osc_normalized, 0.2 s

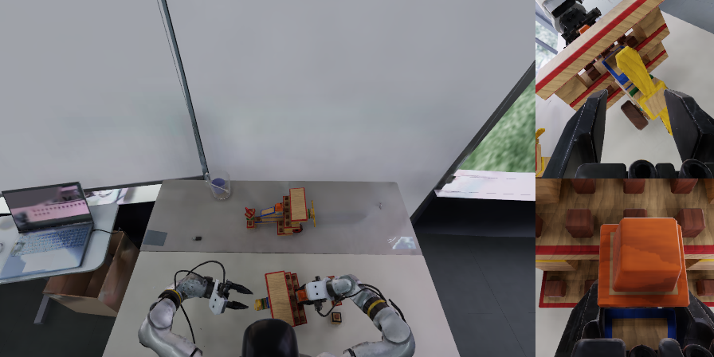R 236 -107 140, 4 76 -65, 96 14 23, 31. L 214 68 192, -17 -93 -32, -69 35 -64, 39. Camera -67 -1 1086, 65 -1 -76, -3 -100 -2

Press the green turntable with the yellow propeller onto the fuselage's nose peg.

[-0.062, -0.029, -0.022, -0.054, 0.132, -0.154, 1.00, 0.006, 0.011, -0.013, -0.002, 0.207, 0.074, 0.04]
